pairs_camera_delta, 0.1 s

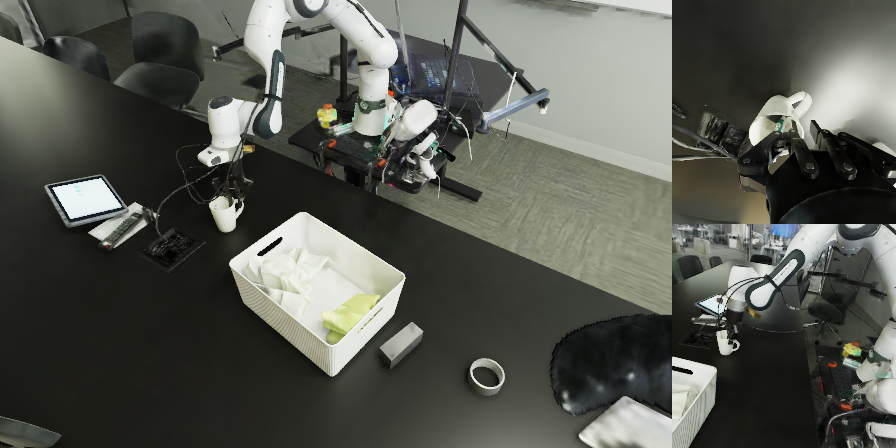R -331 -67 1466, 0 83 56, 100 5 -6, 27. Camera 1061, 0 -72 -69

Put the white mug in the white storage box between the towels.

position x=-3 y=+5 z=-3 rotation rx=-1.3 ry=-0.1 rz=+0.2
